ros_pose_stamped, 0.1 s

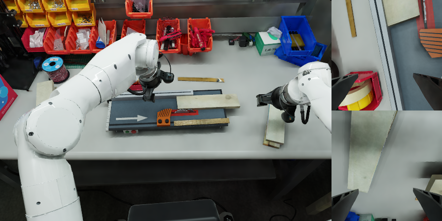R 526 -387 108, 45 -1 -89, 2 100 0, 81. L 610 41 131, 34 -8 -94, -91 23 -35, 81. Camera -19 0 874, 57 0 -82, -5 -100 -4
right_pose: {position: {x: 0.5261, y: -0.3871, z: 0.1077}, orientation: {x: 0.012, y: 0.972, z: -0.001, w: 0.234}}
right_gripper: {position: 0.0812}
left_pose: {position: {x: 0.6097, y: 0.0407, z: 0.1315}, orientation: {x: -0.606, y: 0.775, z: -0.141, w: 0.112}}
left_gripper: {position: 0.0812}

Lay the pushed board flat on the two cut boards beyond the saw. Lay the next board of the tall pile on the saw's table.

right_pose: {position: {x: 0.5300, y: -0.3759, z: 0.1130}, orientation: {x: -0.047, y: 0.970, z: 0.004, w: 0.238}}
left_pose: {position: {x: 0.6067, y: 0.0737, z: 0.1371}, orientation: {x: -0.576, y: 0.798, z: -0.128, w: 0.121}}
left_gripper: {position: 0.0808}
